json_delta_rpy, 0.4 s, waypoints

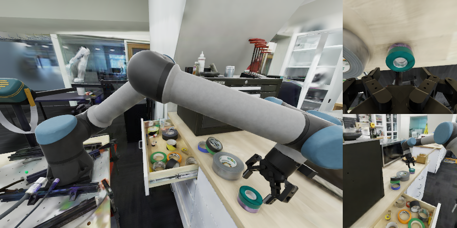R 597 -406 76, -42 16 -89, -34 -94 -1, 85. Camera 194 -533 462, 43 83 -36, 89 -45 2

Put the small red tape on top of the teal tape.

{"arm": {"position": {"x": -18.8, "y": 52.9, "z": 29.5}, "rotation": {"roll": 4.4, "pitch": -3.1, "yaw": 23.4}, "grip": 0.67}}
